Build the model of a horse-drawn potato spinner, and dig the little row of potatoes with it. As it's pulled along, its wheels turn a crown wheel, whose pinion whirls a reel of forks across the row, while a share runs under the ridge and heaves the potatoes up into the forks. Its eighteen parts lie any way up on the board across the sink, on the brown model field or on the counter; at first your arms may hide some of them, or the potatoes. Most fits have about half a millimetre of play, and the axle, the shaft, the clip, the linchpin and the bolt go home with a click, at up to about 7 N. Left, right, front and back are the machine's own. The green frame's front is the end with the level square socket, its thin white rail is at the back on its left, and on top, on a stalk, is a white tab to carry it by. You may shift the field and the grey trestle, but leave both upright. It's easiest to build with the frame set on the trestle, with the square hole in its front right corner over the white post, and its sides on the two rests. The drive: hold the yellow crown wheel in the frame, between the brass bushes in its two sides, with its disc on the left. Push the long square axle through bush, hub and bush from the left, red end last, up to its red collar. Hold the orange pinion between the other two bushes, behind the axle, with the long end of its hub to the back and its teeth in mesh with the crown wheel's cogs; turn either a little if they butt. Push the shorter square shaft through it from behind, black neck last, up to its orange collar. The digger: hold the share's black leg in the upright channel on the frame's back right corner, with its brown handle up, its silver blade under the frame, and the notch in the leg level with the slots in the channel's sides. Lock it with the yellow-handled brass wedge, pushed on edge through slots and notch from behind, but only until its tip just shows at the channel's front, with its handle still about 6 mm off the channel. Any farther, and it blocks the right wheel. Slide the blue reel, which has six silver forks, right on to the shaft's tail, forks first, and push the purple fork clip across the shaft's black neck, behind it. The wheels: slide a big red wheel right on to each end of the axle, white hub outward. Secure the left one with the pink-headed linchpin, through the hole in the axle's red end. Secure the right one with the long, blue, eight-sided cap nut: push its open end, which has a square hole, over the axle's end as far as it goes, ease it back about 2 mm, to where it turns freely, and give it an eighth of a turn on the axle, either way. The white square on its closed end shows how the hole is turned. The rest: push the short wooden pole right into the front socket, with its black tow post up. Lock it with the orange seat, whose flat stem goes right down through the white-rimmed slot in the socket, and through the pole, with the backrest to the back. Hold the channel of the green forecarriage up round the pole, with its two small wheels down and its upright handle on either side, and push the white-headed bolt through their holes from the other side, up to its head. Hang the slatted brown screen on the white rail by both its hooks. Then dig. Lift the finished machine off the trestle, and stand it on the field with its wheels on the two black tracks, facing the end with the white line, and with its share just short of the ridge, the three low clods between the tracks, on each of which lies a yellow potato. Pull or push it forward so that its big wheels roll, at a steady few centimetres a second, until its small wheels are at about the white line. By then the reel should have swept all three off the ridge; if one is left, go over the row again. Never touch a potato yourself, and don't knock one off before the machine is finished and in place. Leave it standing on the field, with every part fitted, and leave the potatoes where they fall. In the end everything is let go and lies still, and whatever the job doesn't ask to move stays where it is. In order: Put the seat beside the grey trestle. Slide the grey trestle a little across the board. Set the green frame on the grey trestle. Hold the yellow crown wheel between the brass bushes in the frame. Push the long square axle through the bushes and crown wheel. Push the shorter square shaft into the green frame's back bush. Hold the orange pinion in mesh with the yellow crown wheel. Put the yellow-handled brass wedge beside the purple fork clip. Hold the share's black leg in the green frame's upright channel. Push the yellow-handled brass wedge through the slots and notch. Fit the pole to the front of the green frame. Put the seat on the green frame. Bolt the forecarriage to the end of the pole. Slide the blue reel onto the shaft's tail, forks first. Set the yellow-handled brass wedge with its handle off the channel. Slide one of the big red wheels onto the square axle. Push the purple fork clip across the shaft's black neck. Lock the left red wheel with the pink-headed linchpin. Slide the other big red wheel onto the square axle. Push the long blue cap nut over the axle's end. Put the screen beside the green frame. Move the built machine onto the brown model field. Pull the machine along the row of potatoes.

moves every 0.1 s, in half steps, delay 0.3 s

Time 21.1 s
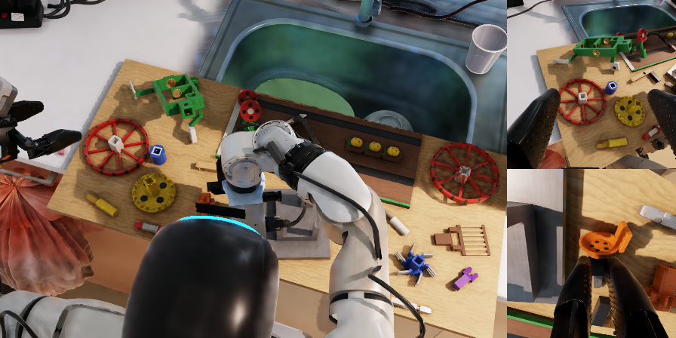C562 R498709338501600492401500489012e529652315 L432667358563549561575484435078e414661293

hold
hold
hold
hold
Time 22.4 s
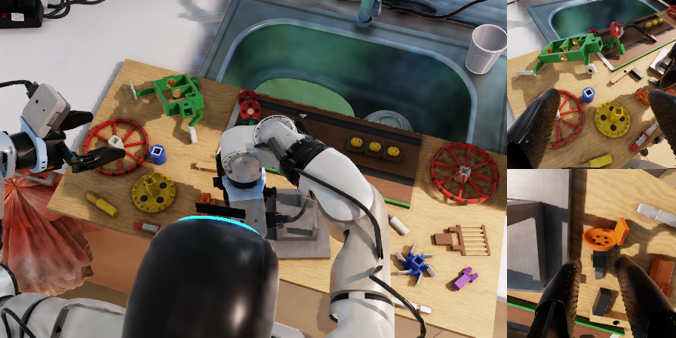C562 R499704339502600492401501489031e531648315 L451673355572548550562488422078e417669295

R595422464505504505500 L635548472505540505500
R611442460505504505500 L635548472505540505500
R617448461509502503500 L636548474507538505500
R624468464512502502500 L636548474507538505500
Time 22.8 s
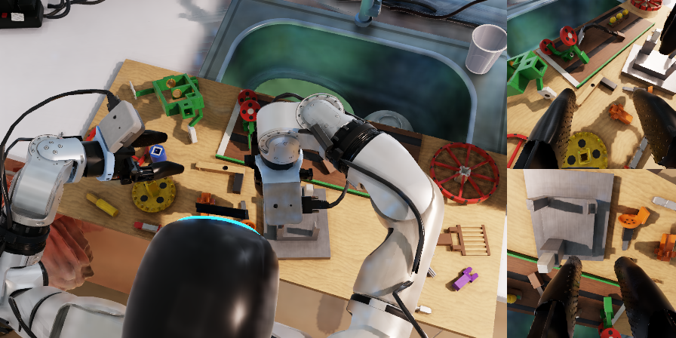C562 R510688339500600498400500493031e542636312 L472679352580548536545492411051e422675299

R626484465512502502500 L636548474507538505500
R625508469512502502500e553510426 L626548475505538507500
R617522473512502502500e540520437 L620546476507536505500
R574518484508500499500 L574530484505522503500
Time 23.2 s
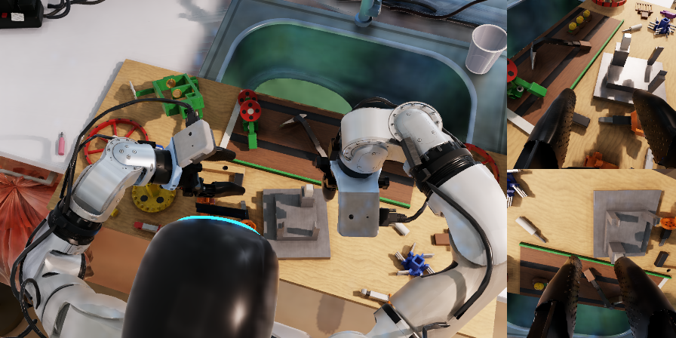C562 R536678331497600505400497501031e560631296 L499688347586548516520496402051e434680308

R532506495 L535514490502510502500
R503498504 L512500496
L512494496
L512492496504504499500
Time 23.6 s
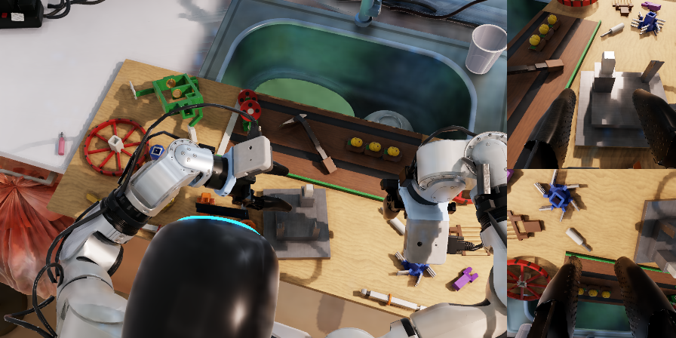C562 R553681327496599510400496503031e567633286 L515695343587550502504498400051e444682313

L512490496504504497500
L508492497
L506496497
L504496497
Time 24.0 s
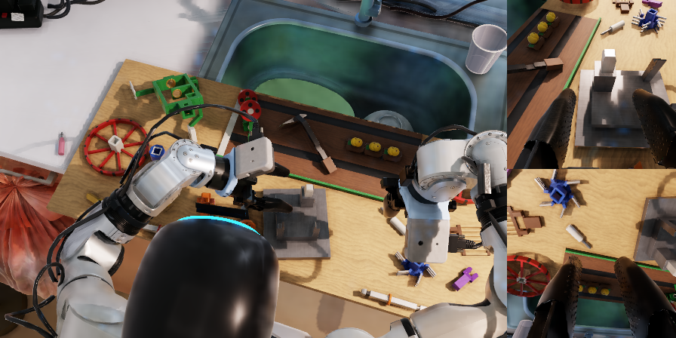C562 R553681327497599511400496502031e567633286 L516695343586551502503498400051e444682313

hold
hold
hold
hold
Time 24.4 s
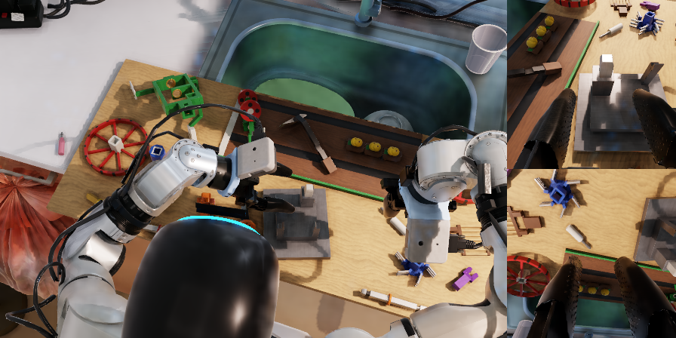C562 R553681327497599511400496502031e567634286 L516694343587550501502499400051e445682314

L504504501500500500493
L510508500500500502493
L520514501
L525520502
L519518503
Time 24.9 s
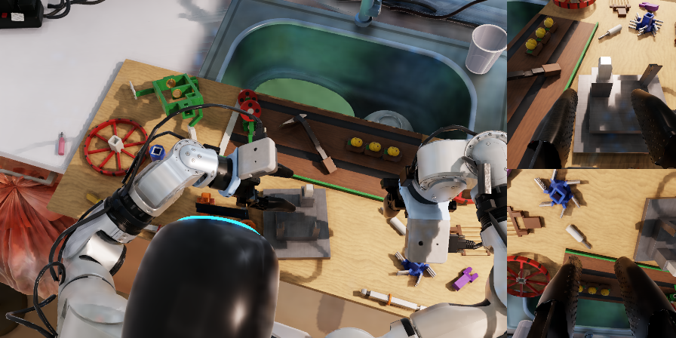C562 R553681327496599511400496502031e567634286 L517694343587550501502499400048e445682314

L515516504
L514512502
L516512501
L512510502
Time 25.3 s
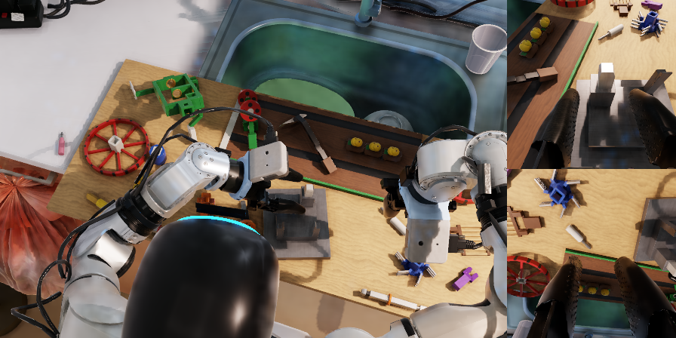C562 R553681327496599511400496502031e567634286 L521697343586550501502499400045e448683314

L512510502
L512510502
L514510502
L512508502
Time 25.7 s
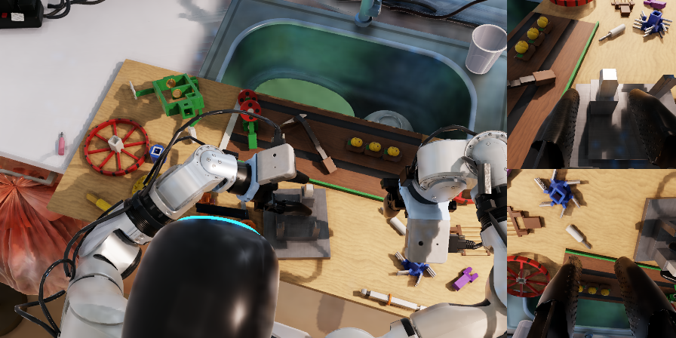C562 R553681327496599511400496502031e567634286 L523699343586550501502499400045e450683314

L506506501500500500460
L502504502500502500460
L500502500500502500472
L500502500500500500480
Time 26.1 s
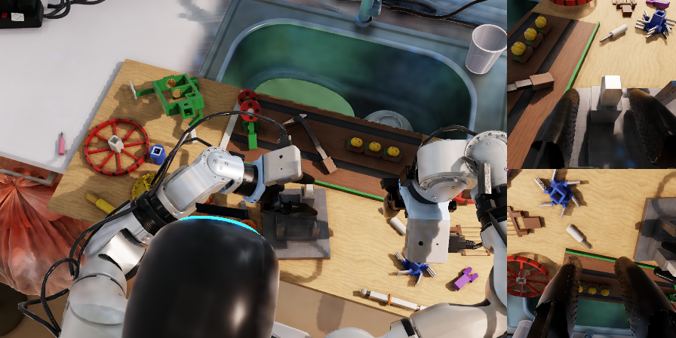C562 R553681327496599511400496502031e567634286 L526700343586550501502499400037e452683314

L500502500500500500480
L500502500500500500480
hold
hold
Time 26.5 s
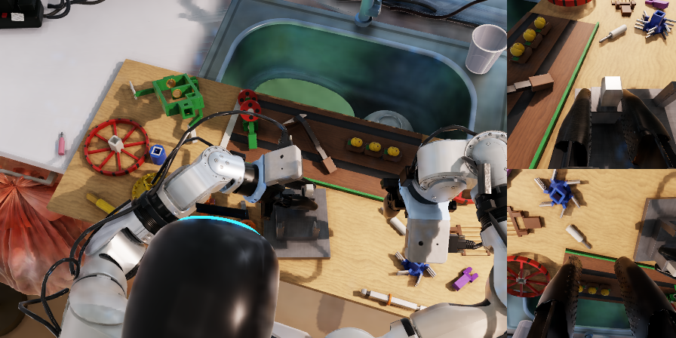C562 R553681327496599511400496502031e567634286 L526700343586550501501499400022e452683314

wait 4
L503500495
L507498491
L511494482498500498490
L518490473
L524490464
L531488452497502496490
L534488446497502494490
L533488442495502495490
